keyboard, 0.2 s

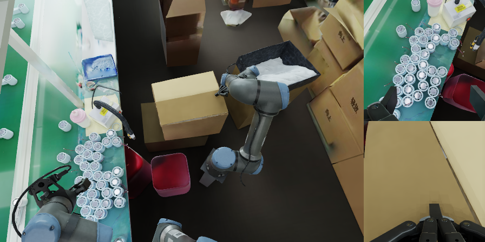R 251 1363 771, -71 68 -18, 0 26 97, 0. L -395 810 73, -27 87 41, 83 0 56, 87. Camera 1359, 0 92 38, 100 0 0

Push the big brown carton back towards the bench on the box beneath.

R> f1 x1
